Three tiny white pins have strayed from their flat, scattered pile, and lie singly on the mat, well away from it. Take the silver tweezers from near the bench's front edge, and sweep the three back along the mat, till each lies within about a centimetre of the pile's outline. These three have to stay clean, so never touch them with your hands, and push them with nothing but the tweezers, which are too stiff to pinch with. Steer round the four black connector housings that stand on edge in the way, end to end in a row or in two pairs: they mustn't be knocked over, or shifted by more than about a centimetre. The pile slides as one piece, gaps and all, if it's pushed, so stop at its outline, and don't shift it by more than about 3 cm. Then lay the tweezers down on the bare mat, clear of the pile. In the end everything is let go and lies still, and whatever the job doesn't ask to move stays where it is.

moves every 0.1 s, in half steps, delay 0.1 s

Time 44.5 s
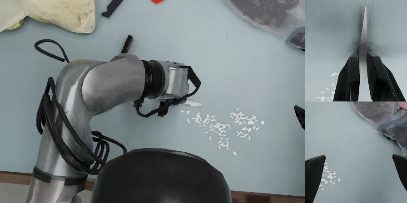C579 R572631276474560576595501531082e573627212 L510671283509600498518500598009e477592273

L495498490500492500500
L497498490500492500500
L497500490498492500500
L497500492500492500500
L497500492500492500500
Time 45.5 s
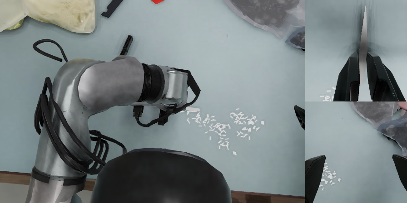C579 R572631276474560576595501531082e573627212 L509671279509600498513501599009e477592273

hold
hold
hold
hold
hold
hold
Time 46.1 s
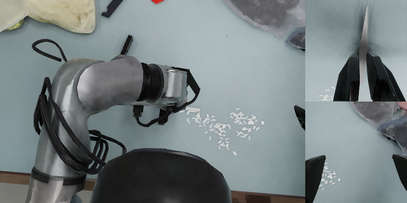C579 R572631276474560576595501531082e573627212 L509670279509600498512501599009e476591273

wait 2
L500502502500500500490
L500502502500500500490
L501490506500500500492
L502480504500502500492
L501482516500500500492
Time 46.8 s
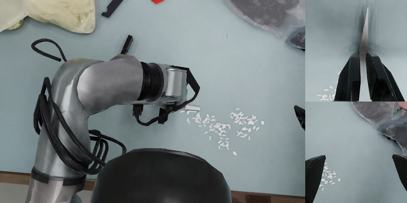C579 R572631276474560576595501531082e573627212 L509669281509600498511501599008e477591273

L502490522
L503496532
L501498534
L501500534
L501500530
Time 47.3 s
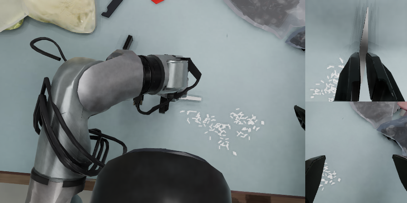C579 R572631276474560576595501531082e573627212 L509667286509600498510501599008e477590272

L500502520
L500504518
L500506518
L500506520
L500504520
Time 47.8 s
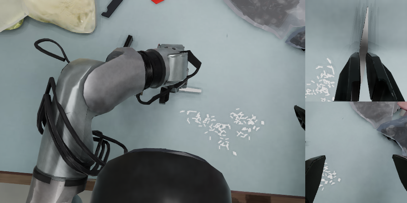C579 R572631276474560576595501531082e573627212 L510667291509600498510501599008e478592272

L500504518
L500504518
L499506516
L499504514
L499504512
